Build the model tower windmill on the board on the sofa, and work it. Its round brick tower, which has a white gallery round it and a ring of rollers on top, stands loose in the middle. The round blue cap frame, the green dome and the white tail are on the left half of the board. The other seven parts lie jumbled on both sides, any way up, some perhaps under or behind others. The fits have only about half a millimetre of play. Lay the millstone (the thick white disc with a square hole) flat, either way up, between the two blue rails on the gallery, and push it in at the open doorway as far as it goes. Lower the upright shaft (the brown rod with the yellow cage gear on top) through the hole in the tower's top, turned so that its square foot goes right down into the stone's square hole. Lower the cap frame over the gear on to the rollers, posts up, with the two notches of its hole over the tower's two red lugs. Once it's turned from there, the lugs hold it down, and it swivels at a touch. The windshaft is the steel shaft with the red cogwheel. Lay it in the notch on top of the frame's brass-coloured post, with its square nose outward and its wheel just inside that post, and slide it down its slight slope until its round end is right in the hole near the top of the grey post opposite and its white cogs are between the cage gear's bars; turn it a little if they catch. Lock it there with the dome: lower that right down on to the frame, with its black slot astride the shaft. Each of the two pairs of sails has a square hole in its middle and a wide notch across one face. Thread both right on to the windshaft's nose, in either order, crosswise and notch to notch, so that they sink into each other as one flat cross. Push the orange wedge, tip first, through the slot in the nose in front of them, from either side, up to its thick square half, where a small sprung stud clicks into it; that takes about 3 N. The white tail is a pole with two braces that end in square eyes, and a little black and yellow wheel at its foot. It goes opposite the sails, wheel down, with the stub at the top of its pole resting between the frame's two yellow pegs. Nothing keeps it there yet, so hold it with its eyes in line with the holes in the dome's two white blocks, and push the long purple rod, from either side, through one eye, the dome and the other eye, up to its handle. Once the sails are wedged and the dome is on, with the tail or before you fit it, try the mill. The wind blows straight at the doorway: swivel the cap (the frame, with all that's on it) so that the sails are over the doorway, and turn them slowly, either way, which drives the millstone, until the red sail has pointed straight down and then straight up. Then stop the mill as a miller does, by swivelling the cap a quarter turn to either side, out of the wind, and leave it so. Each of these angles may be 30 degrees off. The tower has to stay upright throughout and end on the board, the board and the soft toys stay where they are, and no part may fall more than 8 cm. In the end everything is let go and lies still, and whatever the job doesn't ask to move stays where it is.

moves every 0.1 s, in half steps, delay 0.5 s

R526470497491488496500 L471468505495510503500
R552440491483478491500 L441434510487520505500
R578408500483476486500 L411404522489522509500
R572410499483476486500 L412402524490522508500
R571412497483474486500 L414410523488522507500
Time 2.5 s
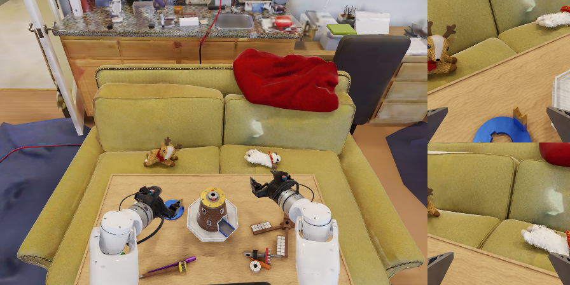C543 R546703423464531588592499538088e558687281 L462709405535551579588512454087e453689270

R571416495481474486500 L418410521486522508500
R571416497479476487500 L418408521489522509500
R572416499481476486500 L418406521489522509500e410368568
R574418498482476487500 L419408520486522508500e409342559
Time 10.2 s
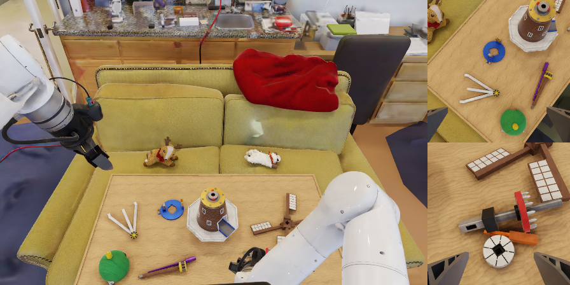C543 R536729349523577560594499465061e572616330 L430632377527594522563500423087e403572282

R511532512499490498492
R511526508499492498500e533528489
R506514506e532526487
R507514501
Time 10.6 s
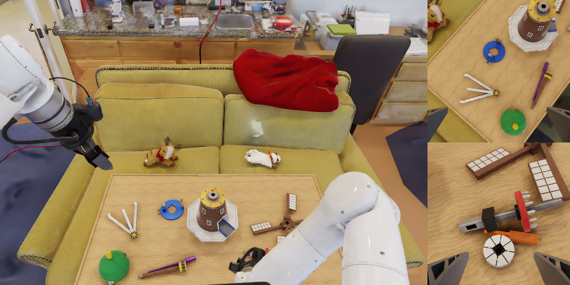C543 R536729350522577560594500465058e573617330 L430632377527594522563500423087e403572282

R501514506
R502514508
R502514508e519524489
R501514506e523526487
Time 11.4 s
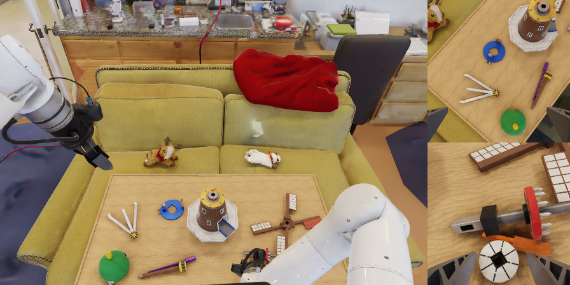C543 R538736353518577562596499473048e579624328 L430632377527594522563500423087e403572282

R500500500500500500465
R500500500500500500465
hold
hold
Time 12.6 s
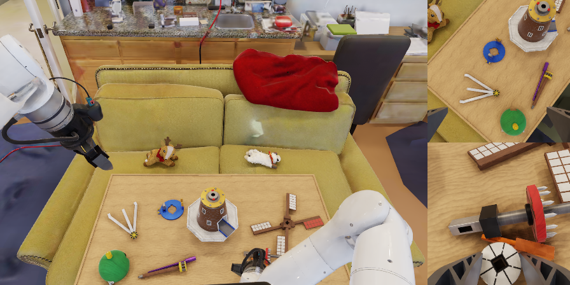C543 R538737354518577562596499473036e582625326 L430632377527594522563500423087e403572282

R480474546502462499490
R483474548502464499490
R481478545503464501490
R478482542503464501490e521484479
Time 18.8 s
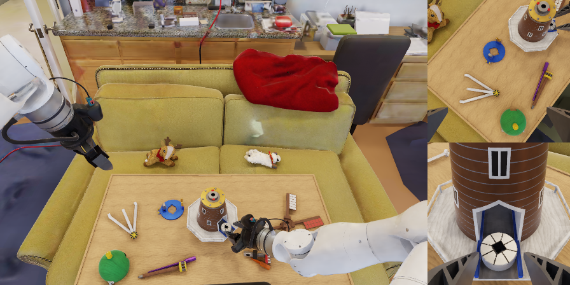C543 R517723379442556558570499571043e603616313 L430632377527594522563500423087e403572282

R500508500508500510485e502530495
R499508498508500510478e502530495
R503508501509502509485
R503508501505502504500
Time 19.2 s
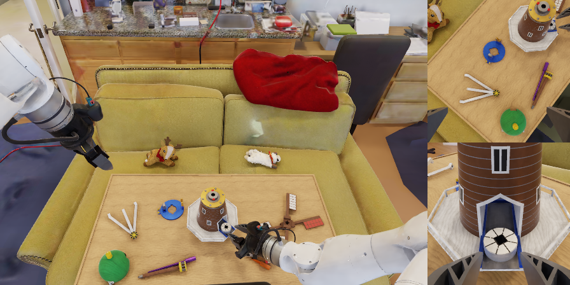C543 R519723377438548562570500571037e605619311 L430632377527594522563500423087e403572282

R499506498
hold
hold
hold
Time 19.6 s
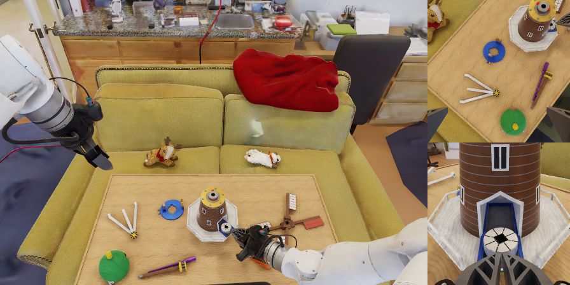C543 R519724377435539565570500571002e605625310 L430632377527594522563500423087e403572282

R496500505
R490500508
R489502509
R492502507
R493502508
R491502509
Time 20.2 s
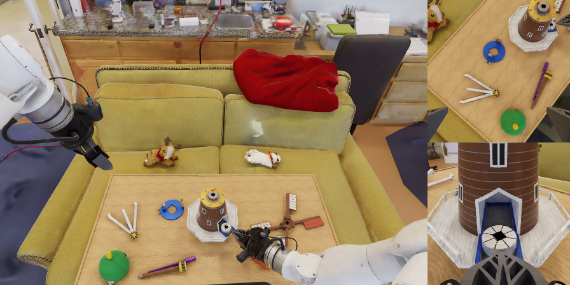C543 R519725377435538566571500571000e604627310 L430632377527594522563500423087e403572282

R490500508
R490500508
R490500510
R491500509
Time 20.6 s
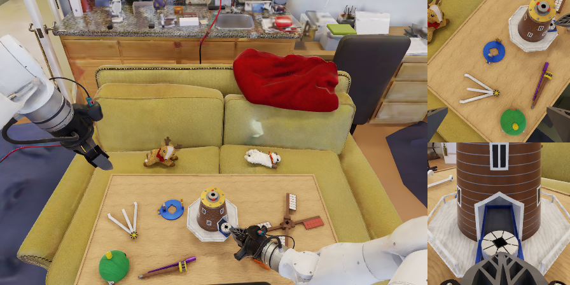C543 R517725379435538566571500571000e603627312 L430632377527594522563500423087e403572282

R490500508
R489502509
R490500508
R491500509
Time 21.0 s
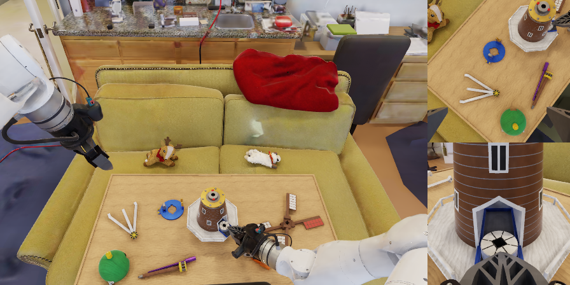C543 R516725380435538566571500571000e602628313 L430632377527594522563500423087e403572282

R491502509
R490500508
R490502508
R490502510
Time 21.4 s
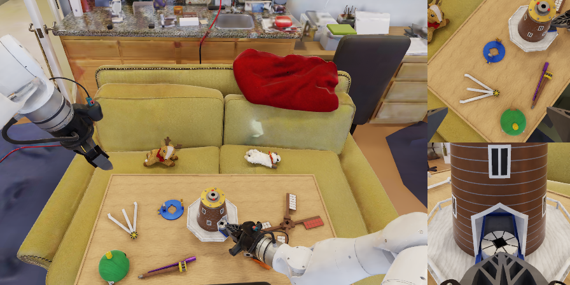C543 R513725383435538566571500571000e600628314 L430632377527594522563500423087e403572282

R491500509
R491500509
R490500508
R490500508
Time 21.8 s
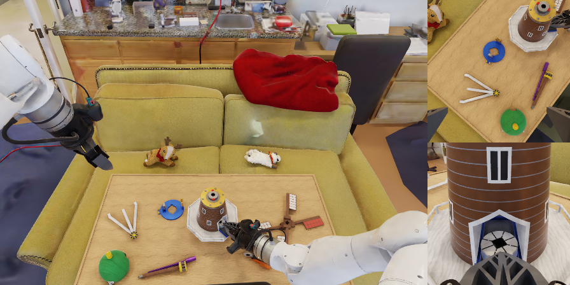C543 R512725384435538566571500571000e598629315 L430632377527594522563500423087e403572282

R490500508
R490500510
R490500508e499508498
R491500509e499510498
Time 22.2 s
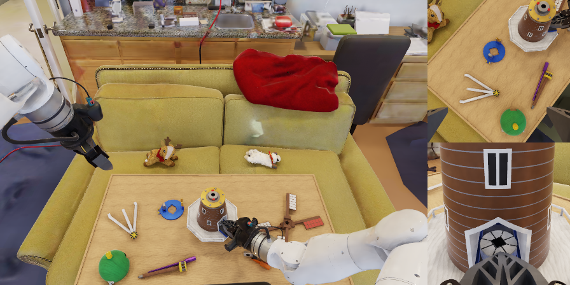C543 R510725386435538566571500571000e597629317 L430632377527594522563500423087e403572282

R491500509
R494500510
R490502508
R491502509
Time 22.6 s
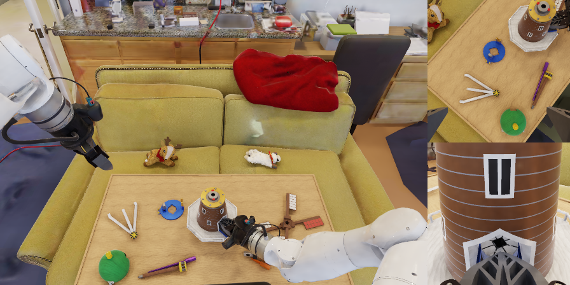C543 R508725388435538566571500571000e596630318 L430632377527594522563500423087e403572282

R490500508
R496500505
hold
R500500500
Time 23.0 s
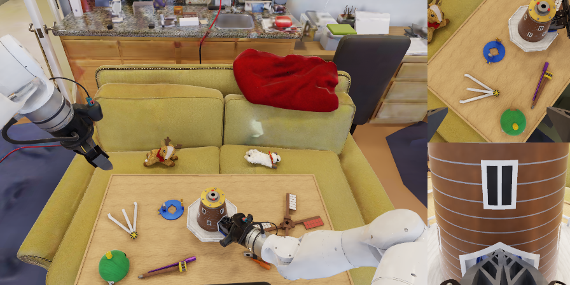C543 R506725390435538566571500571000e595631318 L430632377527594522563500423087e403572282

hold
hold
hold
R521498479
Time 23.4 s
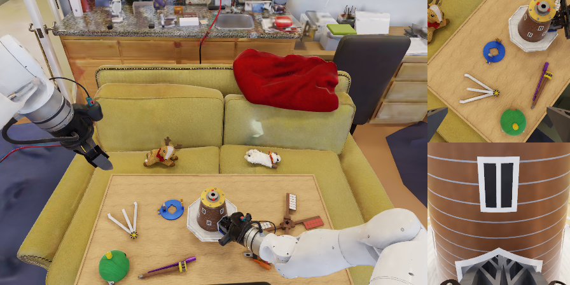C543 R505726391435538566571500571000e594631318 L430632377527594522563500423087e403572282

R541496459
R541502463
R536500466
R535496464
R541500463
R525500479
R519500485
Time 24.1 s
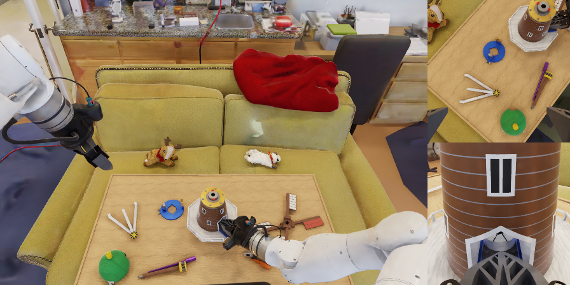C543 R510725386434537565571500571000e598630316 L430632377527594522563500423087e403572282

R520498482e521500477
R523502480e523500476
R516500484
R511500487
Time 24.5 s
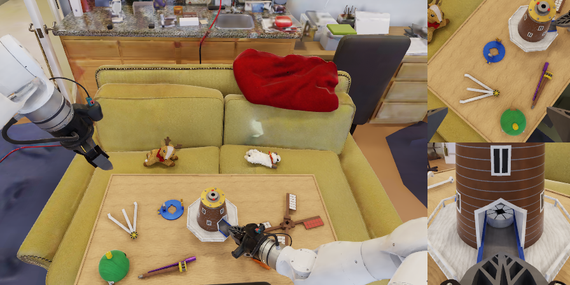C543 R516725380434538565571500571000e603628311 L430632377527594522563500423087e403572282

R513500486
R514500488
R511500487
R510500490
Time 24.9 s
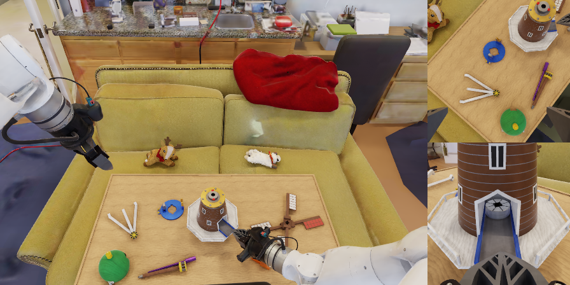C543 R519724377435538566571500571000e606628308 L430632377527594522563500423087e403572282

R508502493
R503500498
hold
hold
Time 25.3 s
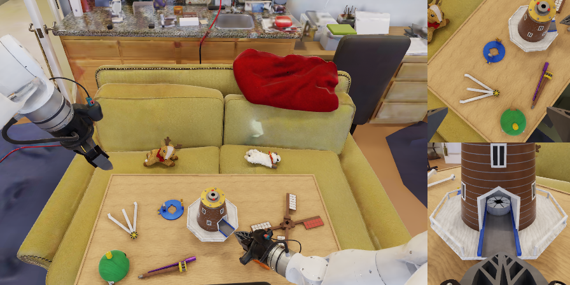C543 R521724375435537566571500571000e608627306 L430632377527594522563500423087e403572282

hold
hold
hold
hold
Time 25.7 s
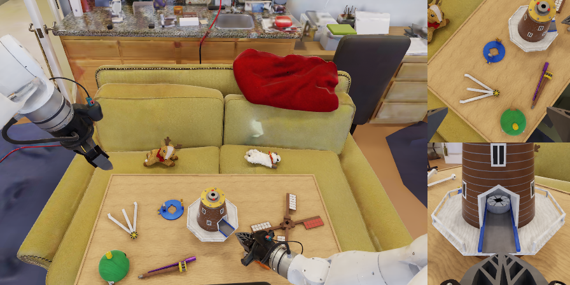C543 R522724374435538566571500571000e609627305 L430632377527594522563500423087e403573282

R505476502500494500500 L510528494500504504493
R511452503500490500500 L524554489499508507493
R518436513503490501500 L535568481498510508500
R513454511503494501500 L524546485498508505500
R513456511503494501500 L524548485497508504492e503496501
R512448505501490502500 L525556488499508507492e505496504
R518436513502490503500e526486451 L528570480497510511500
R511454512501494502500e519494464 L521546484497508506500
R512450514503494501500 L524548485497508504493
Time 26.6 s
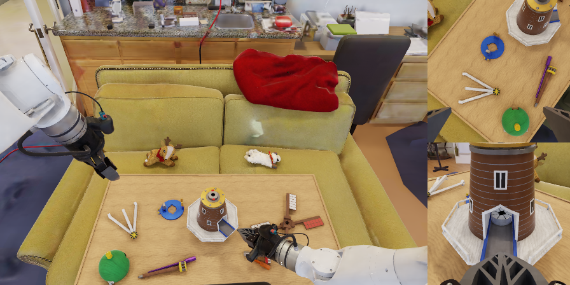C543 R524716374430537561566500575000e613622300 L434642375523595521559503420081e402574282

R509442509504490503500 L525556488499508507493
R516432516504490503500 L532572480496510509500e510498517
R512454514503494501500 L524548485497508506500e516490512
R513450516504496503500 L519548485497508506492
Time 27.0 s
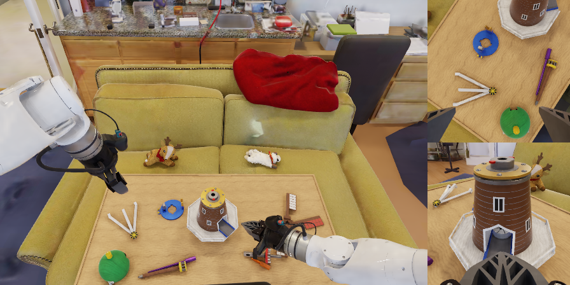C543 R526708374426537556560501580000e617619294 L438651373519596520555506417073e402574282

R514444508501492502500 L522558486499508507492
R518432515504490503500 L531572478498512508495
R513450516505494502500 L524550482497508506500
R509478511 L525548484497508506495e523492524
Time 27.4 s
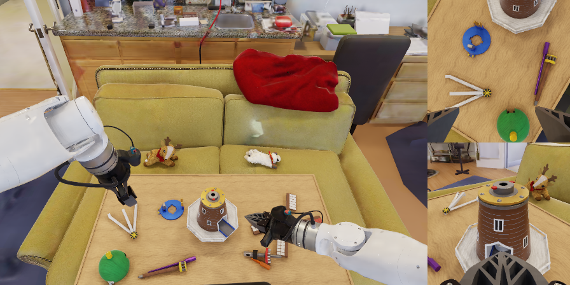C543 R529697375422536551555501584000e620617287 L444663370516597518549508413067e402575285

R502494503 L529556486497508506495e528492530
L530570476494510510500
L520550482497506506500
L524548482496506505500
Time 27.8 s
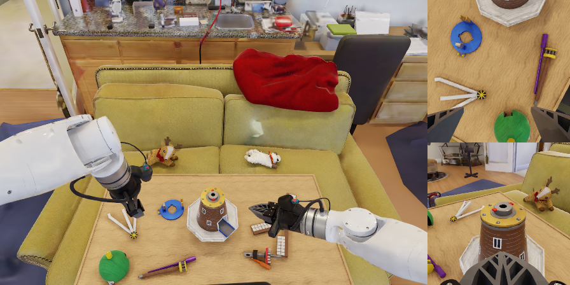C543 R531687376418535546549501587000e621616283 L448673368511598516544510411059e404576289

L528556484495508507500e533504539
L537568475491510509500e545506548
L524550482495506507500
L525550484494506506500
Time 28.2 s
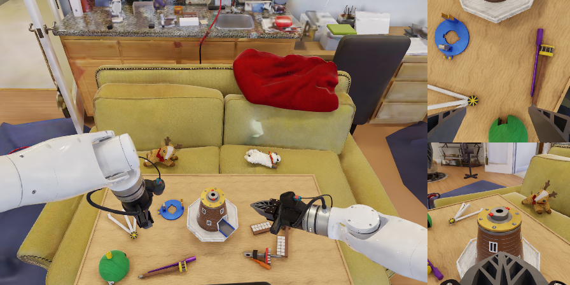C543 R532686377418535546549500587000e621616282 L453684365507599515538511408055e409575295

L532556484492506507500
L538564479490506508500e556518551
L524542486494504506500e545506532
L521542488494504506500
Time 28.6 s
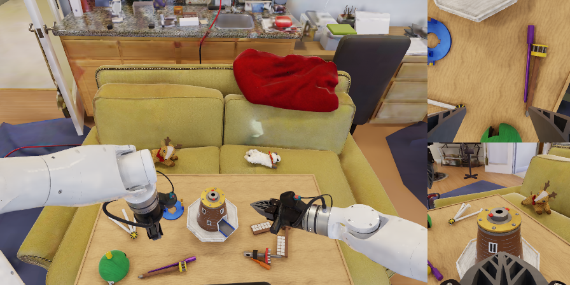C543 R532685377418534546549500587000e621616282 L458694363503599512533510406055e415577302

L528554489493504508500
L535562481490506508500
L528544484494506506500
L520536491496504505500e544514521
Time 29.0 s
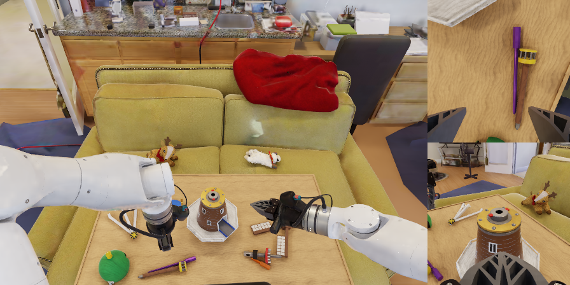C543 R532685377418534546549500587000e621616282 L465704359499600507529507405055e423580310

L521534493496504505500e547510519
L515532494496504505500
L512528493
L510522494497500502500
